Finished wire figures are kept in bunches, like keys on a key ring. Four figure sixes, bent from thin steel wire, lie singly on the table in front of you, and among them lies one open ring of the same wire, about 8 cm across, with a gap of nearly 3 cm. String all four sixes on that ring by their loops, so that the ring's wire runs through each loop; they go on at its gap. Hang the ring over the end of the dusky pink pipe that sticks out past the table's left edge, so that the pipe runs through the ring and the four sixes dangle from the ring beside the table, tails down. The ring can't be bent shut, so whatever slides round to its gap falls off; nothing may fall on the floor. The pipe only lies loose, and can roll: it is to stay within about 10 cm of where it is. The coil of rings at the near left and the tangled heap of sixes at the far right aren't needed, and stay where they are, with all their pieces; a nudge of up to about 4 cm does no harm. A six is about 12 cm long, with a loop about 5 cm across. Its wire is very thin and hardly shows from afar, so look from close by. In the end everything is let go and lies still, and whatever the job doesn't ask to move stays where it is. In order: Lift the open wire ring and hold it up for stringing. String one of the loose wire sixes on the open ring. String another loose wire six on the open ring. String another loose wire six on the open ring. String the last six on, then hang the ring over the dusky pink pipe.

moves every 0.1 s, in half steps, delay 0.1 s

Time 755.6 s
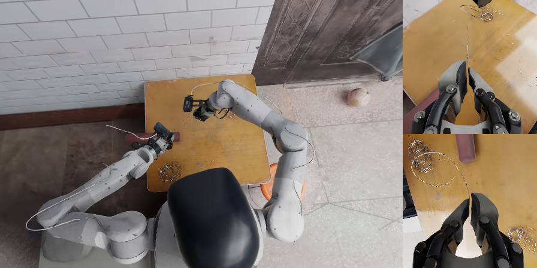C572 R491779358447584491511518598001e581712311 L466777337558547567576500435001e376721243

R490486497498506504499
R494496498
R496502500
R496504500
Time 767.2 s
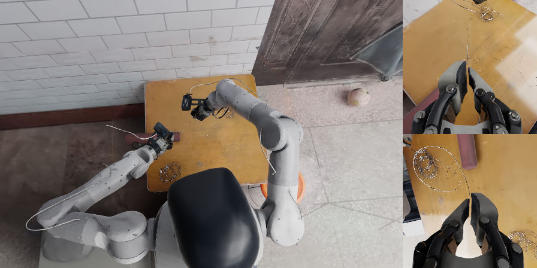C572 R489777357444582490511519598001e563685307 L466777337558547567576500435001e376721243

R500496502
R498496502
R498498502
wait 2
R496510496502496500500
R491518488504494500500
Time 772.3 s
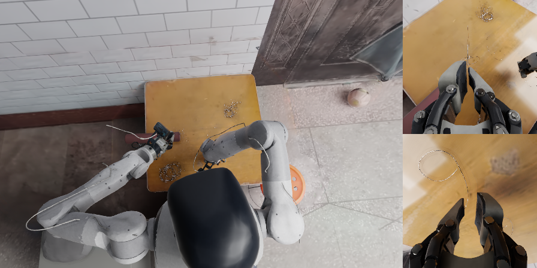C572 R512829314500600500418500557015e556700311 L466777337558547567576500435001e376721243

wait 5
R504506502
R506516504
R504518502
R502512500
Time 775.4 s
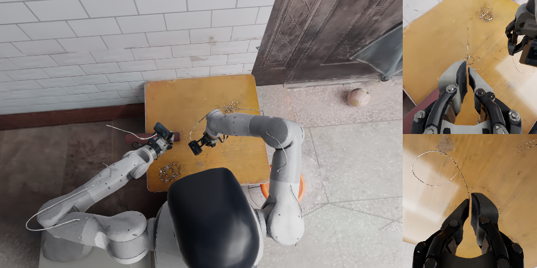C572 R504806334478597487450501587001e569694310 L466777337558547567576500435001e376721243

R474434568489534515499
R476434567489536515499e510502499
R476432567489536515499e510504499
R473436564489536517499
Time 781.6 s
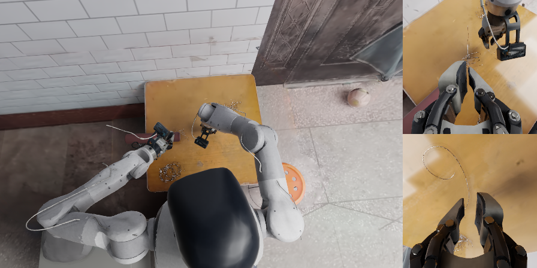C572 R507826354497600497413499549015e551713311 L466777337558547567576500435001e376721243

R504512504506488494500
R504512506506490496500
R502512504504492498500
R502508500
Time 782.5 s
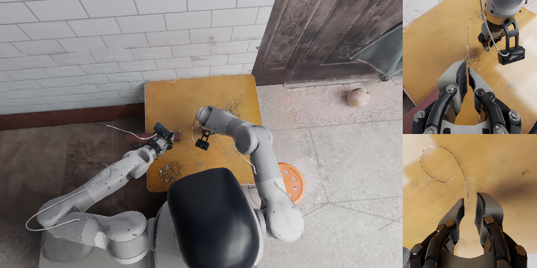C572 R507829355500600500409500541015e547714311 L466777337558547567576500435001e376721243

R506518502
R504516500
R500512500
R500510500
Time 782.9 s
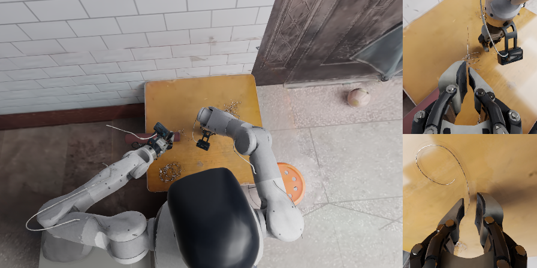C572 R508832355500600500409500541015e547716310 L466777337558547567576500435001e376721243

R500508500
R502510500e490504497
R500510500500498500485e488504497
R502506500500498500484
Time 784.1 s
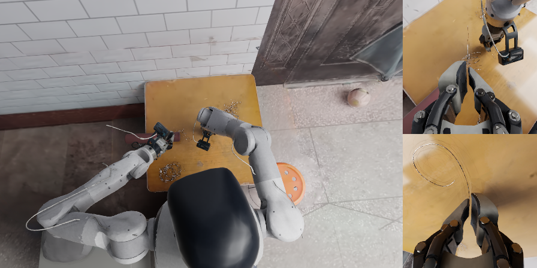C572 R508830354499600499409500542001e547713310 L466777337558547567576500435001e376721243

R496440500494520506499
R496434498490526509499
R492432498489532513499
R492434500489534515499
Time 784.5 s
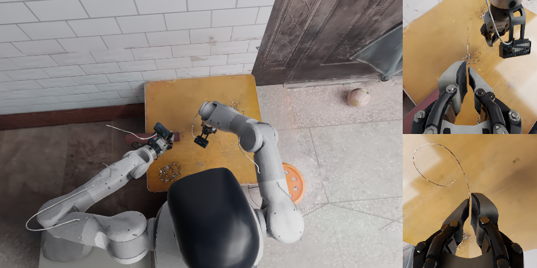C572 R508820354494600494417498556001e551706311 L466777337558547567576500435001e376721243

R492436498487534515499e520454497
R494436498487534513499e514452493
R496438506489534511499
R490440509489536513499
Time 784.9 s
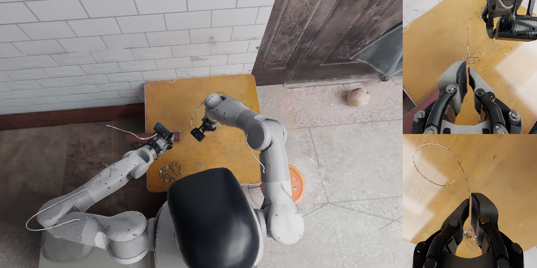C572 R505807353481597487434497575001e555698311 L466777337558547567576500435001e376721243

R483442513489536513499
R477444517489534513499
R475444521489534513499
R475444525489534513499
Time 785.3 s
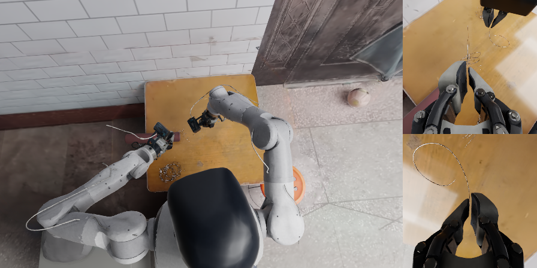C572 R501796355468594485456499590001e558693310 L466777337558547567576500435001e376721243

R477444527489534513499
R477446525489534513499
R477446519489534511499
R477448513489534511499
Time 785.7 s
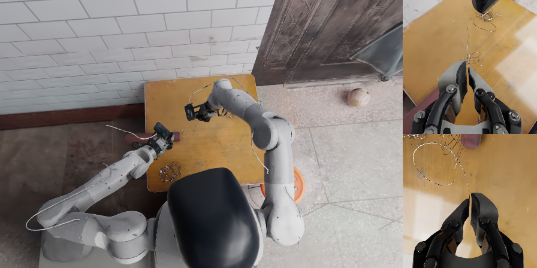C572 R495785359455588486480506598001e558690309 L466777337558547567576500435001e376721243

R478458503491530511499
R482468493490528509499
R487480487492520506499e532488496
R493486488496510504499e534496500
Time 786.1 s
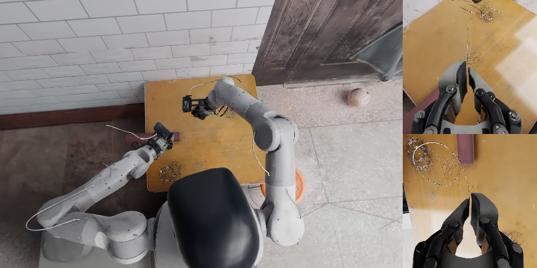C572 R490777359446584491501512599001e559685307 L466777337558547567576500435001e376721243

R491490490496504504499
R492500494
R494504500
R494506498
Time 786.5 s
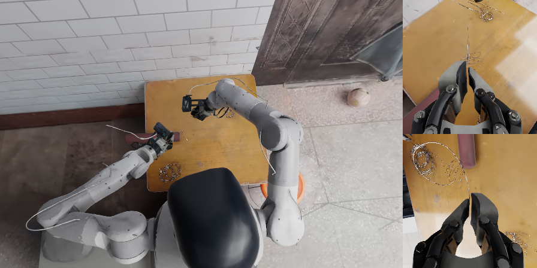C572 R489776358444583491504514599001e563684307 L466777337558547567576500435001e376721243

R500500500
R500500500
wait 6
R496510494
R491518488502498500500
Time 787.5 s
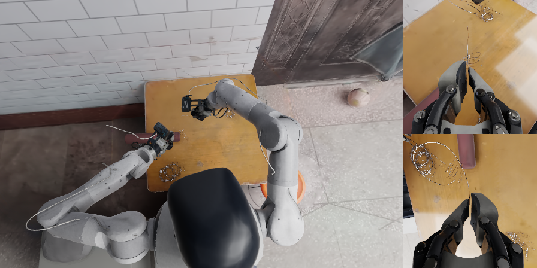C572 R489777358444583491504514599001e562685308 L466777337558547567576500435001e376721243

R491534484
R489544483e509528512
R491554486e511540513
R491556490
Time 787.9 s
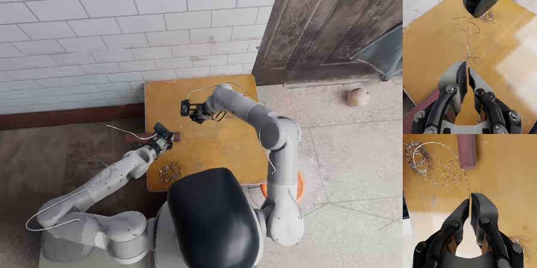C572 R487784356445583492503512599001e562688309 L466777337558547567576500435001e376721243

R498560496
R504566500
R508562496
R507552490e512538507
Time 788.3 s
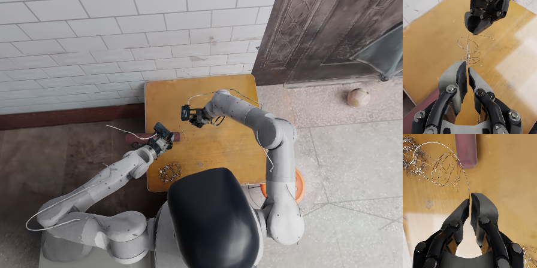C572 R487797355444583491503513599001e563697311 L466777337558547567576500435001e376721243

R506530492e516526505
R500514494
R506500500500500500516
R514494505500500500516
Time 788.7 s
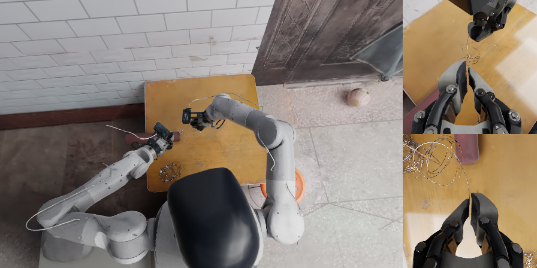C572 R488801354445583491503513599002e564701312 L466777337558547567576500435001e376721243

R521488509500500500512
R525486511
R530486508 L492496496500498500499
R534486502 L483492491500496500499
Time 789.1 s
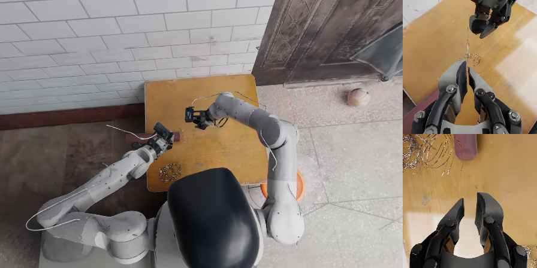C572 R492799355444583491503513599015e567700311 L466777337558547567576500435001e375721242

R546480500e550488493 L467484484500492500499
R558476499e560486491 L455478478500490500499
R544476500 L441480477500490502499
R528482498 L433486476500488502499
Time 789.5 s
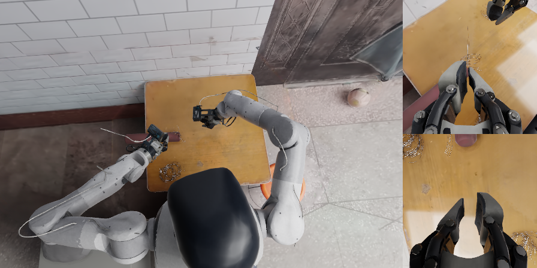C572 R501795355445583491503513599015e575697310 L459774333554547570579500439001e373715237

R518490499 L441492479500490500499
R512496499 L441500481500490500499
R504498500 L435504482500490500499
L433508482498490500499
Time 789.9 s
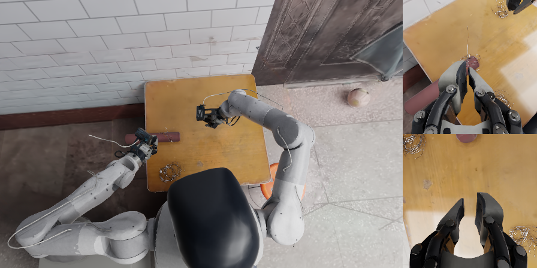C572 R504794355444583491503513599015e578696309 L446772330549546574584500445001e372705229

L429514484498488502499
L425518484498486502499
Re510504499 L425520484498488500499
Re510506499 L425518484498488500499
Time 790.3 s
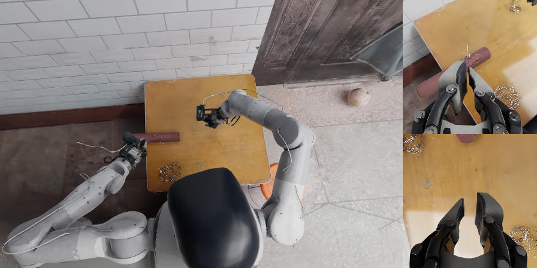C572 R504794355445583491503513599015e578696309 L433774327543546578588500452001e372697224

L421520486498488502499
L425518486498488502499
L423518486498486502499
L423518484498488500499
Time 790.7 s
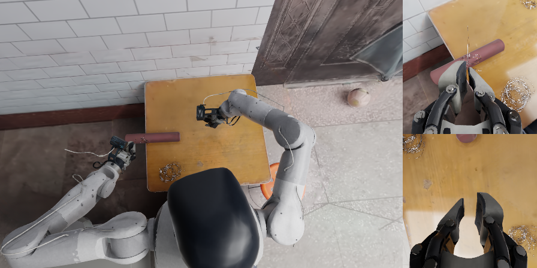C572 R504793355444583491503513599015e579696309 L418777325536546581591500459001e373692221

L425518484498488500500
L423518484500486502499
L425518484500488502499
L423520484498488500499
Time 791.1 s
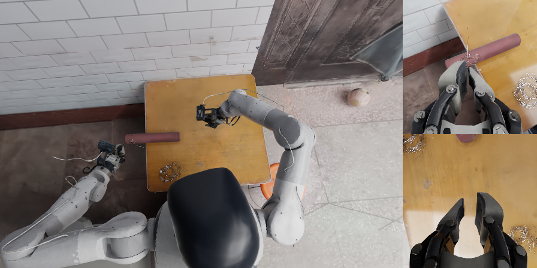C572 R504793355445583491503513599015e579697309 L404780322530546584594500466001e374690220

L423520486498486500499
L423522486498486502499
L433522488498488502499
L438534497500488500499
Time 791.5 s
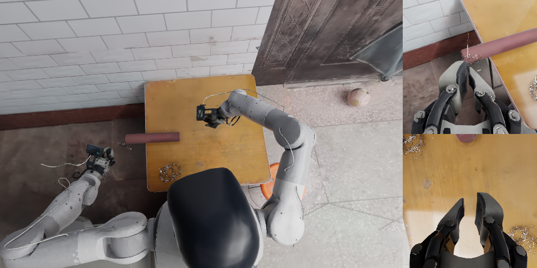C572 R504793355445583491503513599015e579697309 L388784319521547586597500476001e374690220

L444546505500486500500
L462538504498490500499
Re510506499 L477542511498490500500
Re510508499 L479558521500488500499
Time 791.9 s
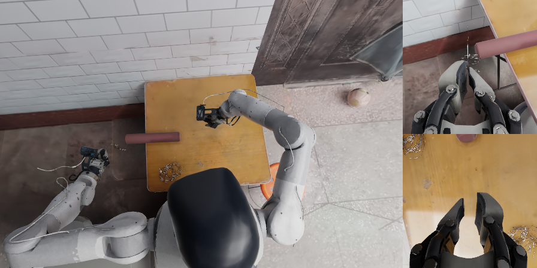C572 R504794355445583491503513599015e579697309 L380790321515547587599500483001e373695222

L487558521500490500499
L493556522500490500499
L498560528500488500499
L504564530498488500499
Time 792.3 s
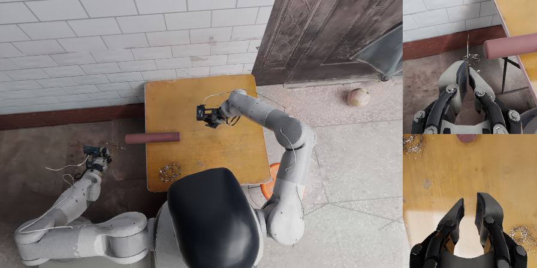C572 R504794355444583491503513599015e580698309 L378803327507546588600500492001e372707228

L506562530498488500499
L506556530500490500499
L508548528500492500499
L503532518500494500499e510540507
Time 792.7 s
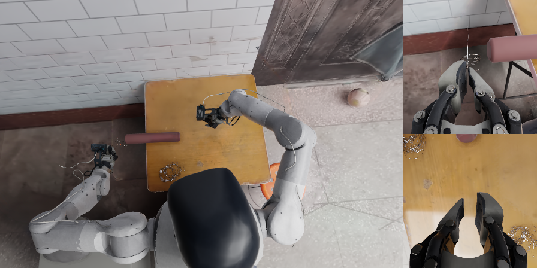C572 R504793355445583491503513599015e580698309 L380813332502547588600500498001e373717233

L503524516500494500499e508534502
L503522514500494500499
L507520512
L505516510500496500499
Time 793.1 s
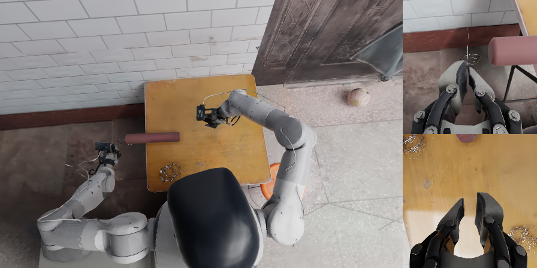C572 R504793355445583491503513599015e580698309 L381818335499547588600500502001e375723234

L501512510
L502510508
L500508508500496500499
L502508508
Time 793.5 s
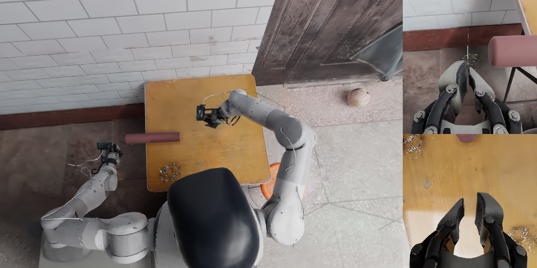C572 R504794355445583491503513599015e580698309 L382821336497547588600500503001e376726235

Re510506499 L505510510
Re510508499 L500506508
L500502504
hold
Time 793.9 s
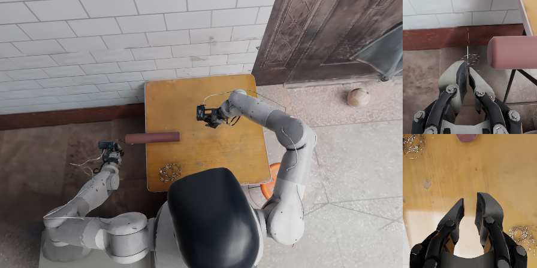C572 R504794355445583491503513599015e581699309 L382823337496547588600500505001e377728236

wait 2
L504498502
L510498501
L524498503
L532498502
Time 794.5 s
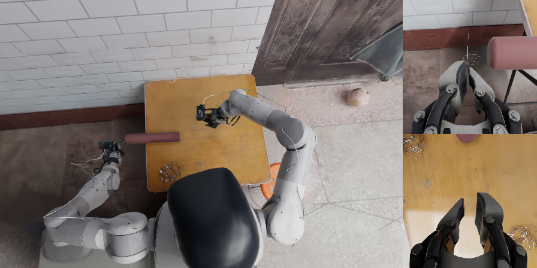C572 R504793355445583491503513599015e581699309 L383823337495547588600500505001e377728236

L538498502
L536498502
L536500502
L536500500
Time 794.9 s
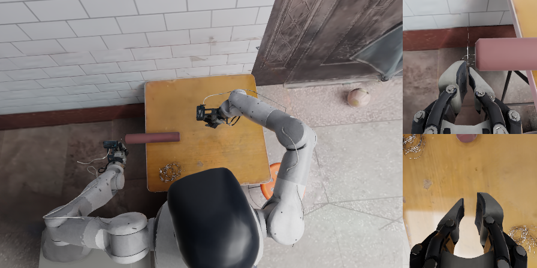C572 R504794355445583491503513599015e581699309 L389822338495547588600500505001e377729237

L538500500
L536502500
L526502501
L522502499
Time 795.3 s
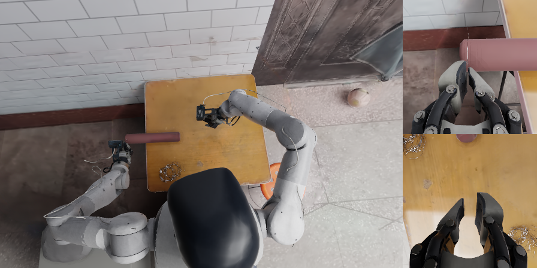C572 R504794355445583491503513599015e581699309 L395822338495547588600500505001e378730237

L520500499
L522502499
L520502499
L518502499
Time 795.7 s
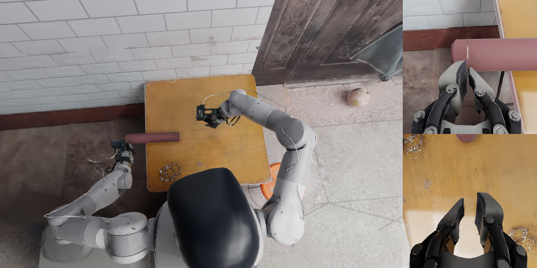C572 R504794355445583491503513599015e581699309 L398822338495547588600500505001e378731238

L518500499
L518500499
L514500499
L508500500
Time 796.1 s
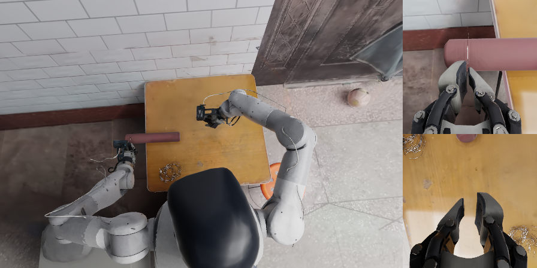C572 R504794355445583491503513599015e581699309 L401822338495547588600500505001e379732238

hold
hold
hold
hold
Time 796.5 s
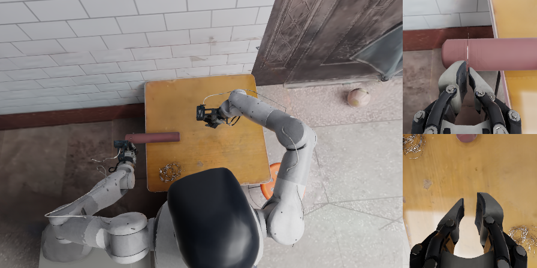C572 R504794355445583491503513599015e581699309 L402822338496547588600500505001e379732238

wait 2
L500506498
L500510494
L500510492500500500524
L500510492500500500524
L499502490500500500518
L499494486
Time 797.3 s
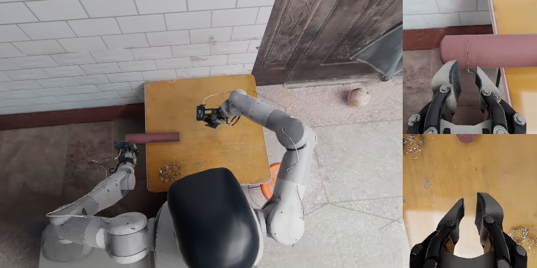C572 R504794355445583491503513599015e581699309 L402823337496547588600500505021e379732237

L500472462
L501454440
L503454438
L505460446
